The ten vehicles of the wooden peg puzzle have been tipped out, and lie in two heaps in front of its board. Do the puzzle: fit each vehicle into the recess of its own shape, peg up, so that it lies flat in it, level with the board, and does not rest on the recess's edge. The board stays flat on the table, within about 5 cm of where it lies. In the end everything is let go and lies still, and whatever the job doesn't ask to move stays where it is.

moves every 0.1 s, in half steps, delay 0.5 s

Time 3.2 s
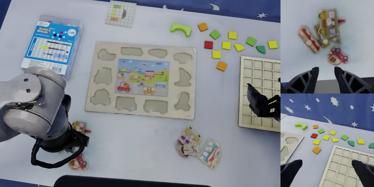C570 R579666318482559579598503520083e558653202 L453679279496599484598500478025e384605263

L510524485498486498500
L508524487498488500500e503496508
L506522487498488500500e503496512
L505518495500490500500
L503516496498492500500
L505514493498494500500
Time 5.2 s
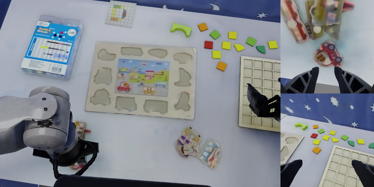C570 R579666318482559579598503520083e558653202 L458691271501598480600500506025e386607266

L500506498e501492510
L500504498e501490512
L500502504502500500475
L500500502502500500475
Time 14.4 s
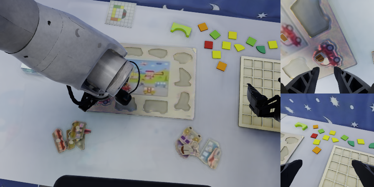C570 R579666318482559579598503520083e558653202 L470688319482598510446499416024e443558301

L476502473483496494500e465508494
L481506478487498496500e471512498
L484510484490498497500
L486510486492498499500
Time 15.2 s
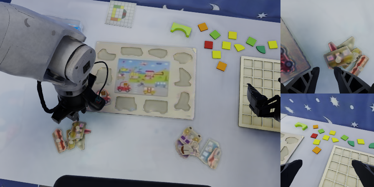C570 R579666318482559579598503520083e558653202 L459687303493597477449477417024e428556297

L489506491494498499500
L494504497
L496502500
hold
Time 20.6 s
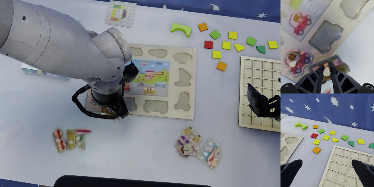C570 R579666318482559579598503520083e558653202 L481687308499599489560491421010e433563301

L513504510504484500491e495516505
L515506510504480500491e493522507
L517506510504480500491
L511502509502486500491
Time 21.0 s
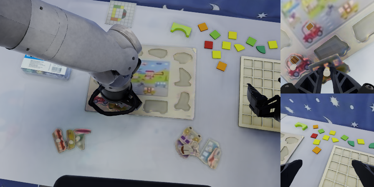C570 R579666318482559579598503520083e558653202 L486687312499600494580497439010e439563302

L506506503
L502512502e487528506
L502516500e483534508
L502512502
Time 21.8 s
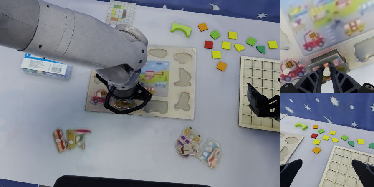C570 R579666318482559579598503520083e558653202 L490690315500600497590499456010e439568304

L500512502
L498522502502502500491
L500518500
L500510498e488520503
L500504500e486518502
L500504500
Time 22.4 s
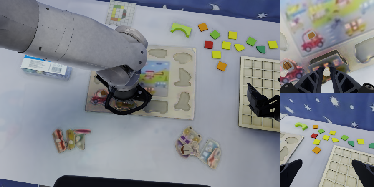C570 R579666318482559579598503520083e558653202 L490691315500600497590499456010e438570305

L500504502
L500504500
L500504500
L500506500e490518501
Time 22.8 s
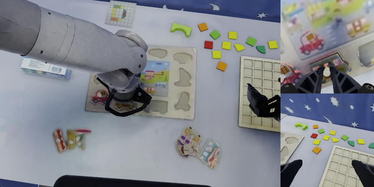C570 R579666318482559579598503520083e558653202 L490694315500600498589499455010e437573306

L502504500500500500515e490516501
L502502498500500500515
L500500500500500500512
hold
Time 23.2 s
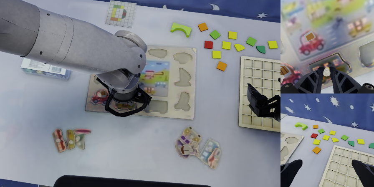C570 R579666318482559579598503520083e558653202 L490695315500600498589499455010e436575306

hold
hold
hold
L500490500
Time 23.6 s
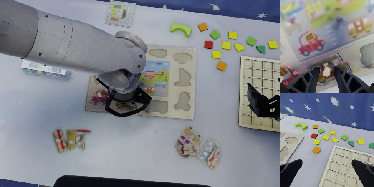C570 R579666318482559579598503520083e558653202 L490695315500600498589499455023e435576306

L500482500
L500468500
L500460498
L502474500e481498496
L502492500e486510500
L500502496
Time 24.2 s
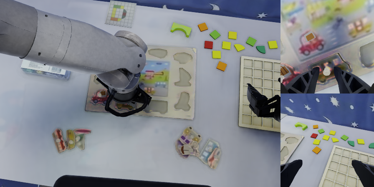C570 R579666318482559579598503520083e558653202 L490694315500600498589499455024e435576306

hold
hold
L476494483500492498500
L451490466501484496500
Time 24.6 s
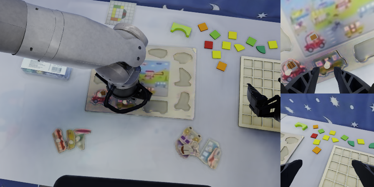C570 R579666318482559579598503520083e558653202 L490689315500600498589499455024e432573304

L438488459501480496500
L440492455500482496500e415508464
L440494457500480496500e412516459
L446498454499480494500
L442500455499482494500
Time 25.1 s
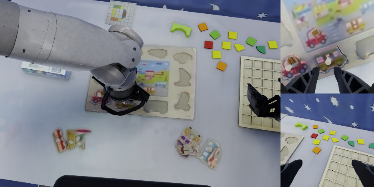C570 R579666318482559579598503520083e558653202 L487688313501600499591498459024e427574303

L440500457499480494500
L444502457499480494500
L446502458499480494500e424526421
L444504457499480494500e424534407
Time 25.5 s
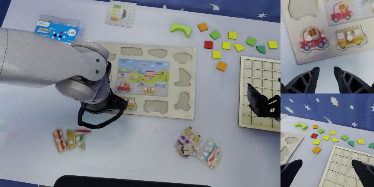C570 R579666318482559579598503520083e558653202 L474686305505600500596495473024e411574295

L448506458499482494500
L468504472500488496500
L475504481500490498500
L474506483500490498500
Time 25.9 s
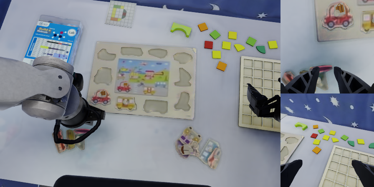C570 R579666318482559579598503520083e558653202 L462687297509600501599491487024e396576283

L475508481498492496500
L480506484500494496500
L484504488500494498500
L489504489500494498500
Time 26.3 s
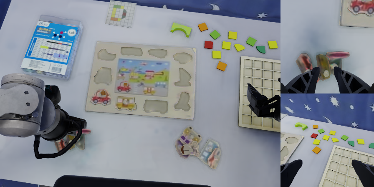C570 R579666318482559579598503520083e558653202 L453688291512599502599488499024e384582266

L489502491
L489502491498496500500
L491502493500496498500
L491504493500496498500
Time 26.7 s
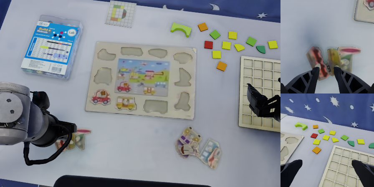C570 R579666318482559579598503520083e558653202 L448689288514599503599486504024e379587255

L495502495
hold
hold
hold
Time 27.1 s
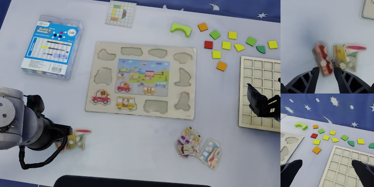C570 R579666318482559579598503520083e558653202 L446690286514599503599486507024e378590248

L501512508
L500524516
L496526513
L496520502
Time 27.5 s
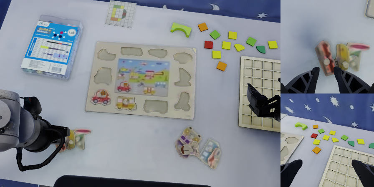C570 R579666318482559579598503520083e558653202 L445690285515599503599485508024e378592245

L498514498
L498510498
L498508500
L500506500
L500504498500498500477
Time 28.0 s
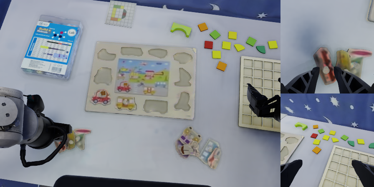C570 R579666318482559579598503520083e558653202 L445694288515599503598485508024e379589252

L500502498500498500477
L500502498500500500490
L500502498500500500492
L500502498500500500492
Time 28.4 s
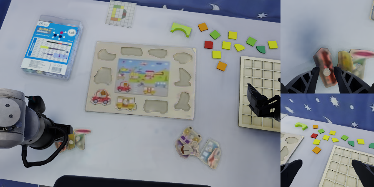C570 R579666318482559579598503520083e558653202 L445695288515599503599485508024e379588254

L500502498498500500492
L500494498
L498486498
L500468502
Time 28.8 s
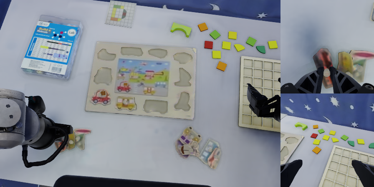C570 R579666318482559579598503520083e558653202 L445695288515599504598485509010e379588254

L504458501
L507470505
L505488505
L500498504
L500498504
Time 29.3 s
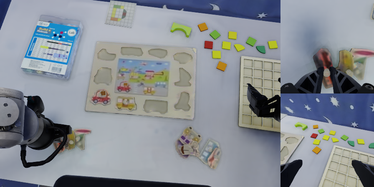C570 R579666318482559579598503520083e558653202 L444694287514599502599486509010e379589252

L500498504
hold
hold
hold
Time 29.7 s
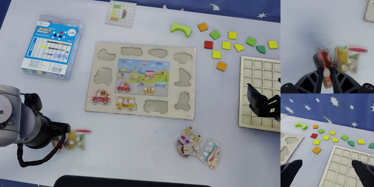C570 R579666318482559579598503520083e558653202 L445689287515599502599485509010e378590248

L514484518502516502492
L527468537504532503492
L530464549506536503492
L528470547506536503492
L528476547505536505492
L530480547505536505492
L530486547504536503492e533480556
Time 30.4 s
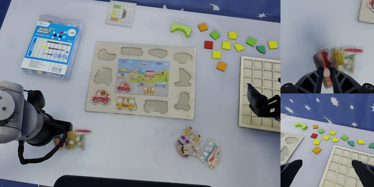C570 R579666318482559579598503520083e558653202 L447687289514599502599486501010e379587253

L528488547504536503492e532488548
L530492547504534503492
L530494545504536503492
L530496545502536504492
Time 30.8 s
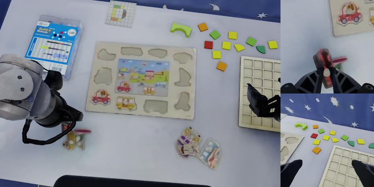C570 R579666318482559579598503520083e558653202 L454681299512599502596489474010e385578268

L530498547502534504492
L528500547502534504492
L528500545502536504492
L530500547502536504492e551482538
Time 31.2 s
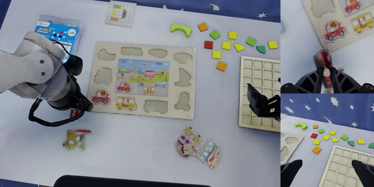C570 R579666318482559579598503520083e558653202 L460678308510599502585492448010e393574279

L530502547502534504492e557476537
L526500549502534504492
L526502547502534504492
L528504547502536504492e562478529
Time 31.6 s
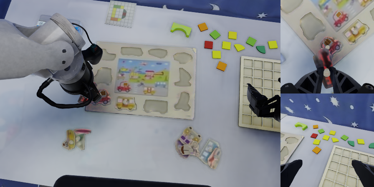C570 R579666318482559579598503520083e558653202 L466677317508600501568495427010e402572288

L530504547502536504492e574468527
L525504551503534506492
L524506549502534504492
L526510549502536504492
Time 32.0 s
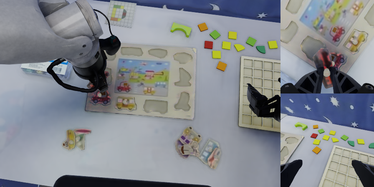C570 R579666318482559579598503520083e558653202 L473677326507600501547498412010e412569295

L526514547500536504492e567500518
L526518547500534504492
L524520549502534504492
L526526547500536504492
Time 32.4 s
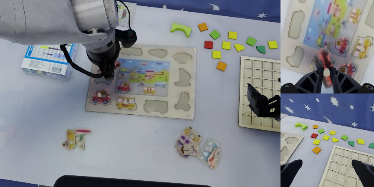C570 R579666318482559579598503520083e558653202 L480678335505600501521500402010e426566300

L524526543500532504492
L514518531500520502492
L509516525500514502492
L509518523500516502492
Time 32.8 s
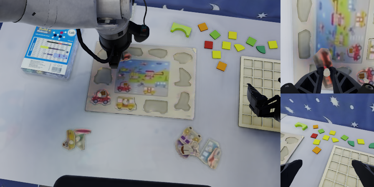C570 R579666318482559579598503520083e558653202 L486680345503600500494500400010e439566304

L510520519500516502492
L506516515500512502492
L503512512500508502492
L501510512500506502492
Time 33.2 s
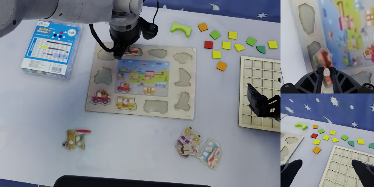C570 R579666318482559579598503520083e558653202 L491684352501600500474500403010e448571306

L499514506
L498516502
L496518500
L498514500
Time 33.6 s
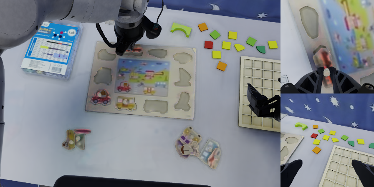C570 R579666318482559579598503520083e558653202 L494687355501600500465500406010e452575307

L496508500
L498504500e492506501
L498502500
hold
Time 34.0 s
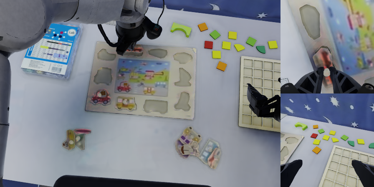C570 R579666318482559579598503520083e558653202 L494689356500600500463500407010e454577307

hold
hold
hold
hold
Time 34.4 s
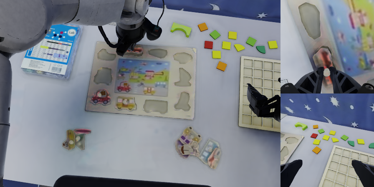C570 R579666318482559579598503520083e558653202 L494690357500600500463500407010e454579307

L498512500
L498524498500502498492
L498518500
L496508502
L499502506
L499504504
L499504504
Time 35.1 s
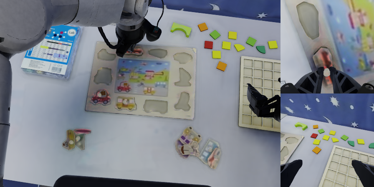C570 R579666318482559579598503520083e558653202 L494692356500600500462500407010e453580307

L498506502
L498506502
L500504502
L500502502500500500516
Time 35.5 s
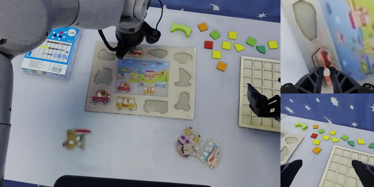C570 R579666318482559579598503520083e558653202 L494694356501600499462500408010e453581308

L500502502500500500516
L498502500500500500512
hold
hold
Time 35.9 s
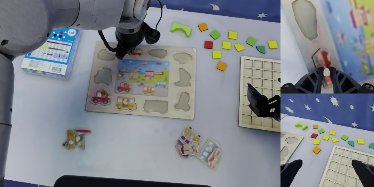C570 R579666318482559579598503520083e558653202 L494695356501600499462500407010e453582308

hold
hold
L500490502
L500480502
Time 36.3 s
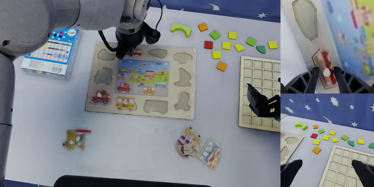C570 R579666318482559579598503520083e558653202 L494695356501600499462500407024e453582308

L500468502
L502460498
L504474498
L504490498
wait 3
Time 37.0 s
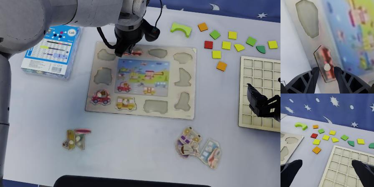C570 R579666318482559579598503520083e558653202 L493691356500600500462500408024e453579307

hold
hold
hold
hold
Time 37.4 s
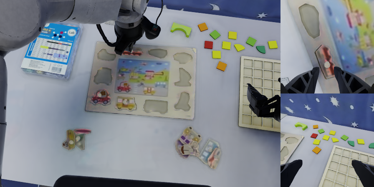C570 R579666318482559579598503520083e558653202 L494689356501600500462500408024e451577307

L487496479500484500500
L477492459500468498500
L473492447500464498500
L475494445500464498500
L475496445498466498500
L473498445498466498500
L475498447500464498500e434506488
L475498447500464496500e434508486
L477502442498466496500
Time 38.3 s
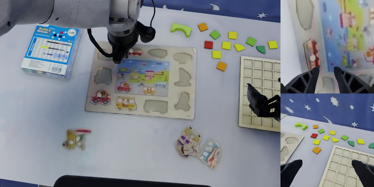C570 R579666318482559579598503520083e558653202 L489687349502600500484501401024e443573306

L475502445498466498500
L475504445498464496500
L475504445498464496500e464490482
L473504443498464498500e476478483
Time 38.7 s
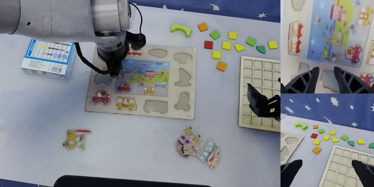C570 R579666318482559579598503520083e558653202 L483686339503600501512501401024e430572304

L470500449500466500500
L469504447498464498500
L471504447498464498500
L471502447498464498500
